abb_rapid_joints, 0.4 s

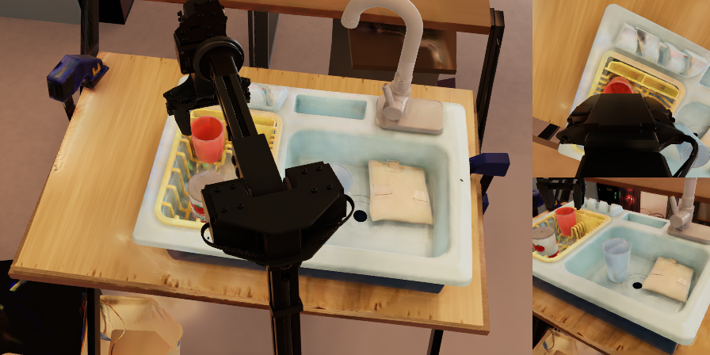R joints 22 16 -11 0 82 -1, 350 137 128, 0 3 -100, 37 -93 -2, 51. Camera -160 5 744, 57 7 -82, 12 -99 0
MoveAbsJ [22.1,16.2,-11.4,0.4,82.2,-0.7], vmax, fine, tool0;
g_MoveTo 51.2;

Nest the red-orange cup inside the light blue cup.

MoveAbsJ [23.0,16.2,-11.4,-0.1,82.1,0.0], vmax, fine, tool0;
g_MoveTo 51.7;
